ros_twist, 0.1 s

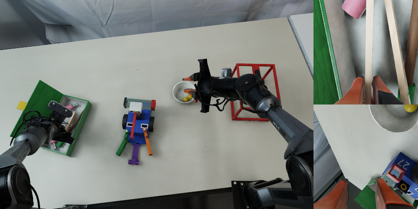R 357 -125 173, 48 59 -65, -82 4 -57, 22. L 313 362 35, 36 18 -92, -53 -77 -36, 5. Camera 9 -5 867, 39 -1 -92, -12 -99 -4

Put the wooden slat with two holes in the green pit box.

right_twist: {linear: {x: 0.000, y: 0.000, z: 0.000}, angular: {x: 0.00, y: 0.00, z: 0.00}}
right_gripper: {position: 0.023}
left_twist: {linear: {x: 0.007, y: -0.002, z: 0.004}, angular: {x: 0.03, y: -0.03, z: -0.01}}
left_gripper: {position: 0.000}
